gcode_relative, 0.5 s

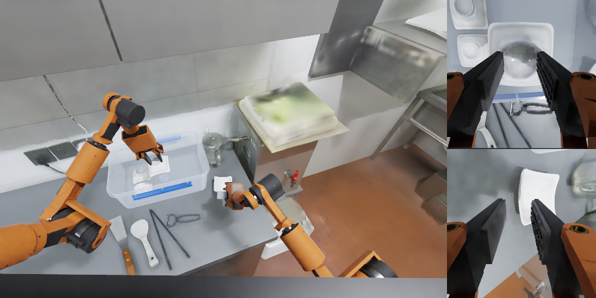R 520 -5 90, 56 19 -81, 82 0 57, 24. L 593 274 211, 23 -6 -97, 28 -95 12, 34. Base. Camera 53 -3 846, 69 1 -73, 1 -100 0

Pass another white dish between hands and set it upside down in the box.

T1 G91 G1 X0.1 Y4.9 Z0.4 A-0.5 B0.1 C0.4 S25.8
T2 G91 G1 X12.5 Y9.6 Z-98.7 A5.5 B7.3 C1.1 S0.0
